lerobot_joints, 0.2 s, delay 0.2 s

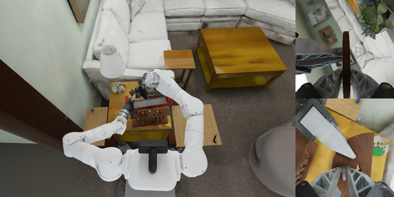R joints 1 -79 1 -57 21 14 67, 551 86 320, 9 43 -90, 90 34 26, 15. L joints 39 -26 6 -109 44 42 16, 545 131 315, 93 -36 -3, 14 44 -89, 10. Camera -98 8 1389, 50 1 -87, 0 -100 -1
{"right_j1.pos": 0.6, "right_j2.pos": -78.6, "right_j3.pos": 0.6, "right_j4.pos": -56.8, "right_j5.pos": 21.1, "right_j6.pos": 14.2, "right_j7.pos": 66.6, "right_grip.pos": 14, "left_j1.pos": 39.0, "left_j2.pos": -26.0, "left_j3.pos": 5.9, "left_j4.pos": -108.7, "left_j5.pos": 44.1, "left_j6.pos": 42.4, "left_j7.pos": 16.1, "left_grip.pos": 9}

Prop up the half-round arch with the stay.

{"right_j1.pos": 3.1, "right_j2.pos": -74.2, "right_j3.pos": 1.3, "right_j4.pos": -61.7, "right_j5.pos": 21.8, "right_j6.pos": 15.2, "right_j7.pos": 68.7, "right_grip.pos": 21, "left_j1.pos": 39.0, "left_j2.pos": -26.0, "left_j3.pos": 5.9, "left_j4.pos": -108.7, "left_j5.pos": 44.1, "left_j6.pos": 42.4, "left_j7.pos": 16.1, "left_grip.pos": 0}
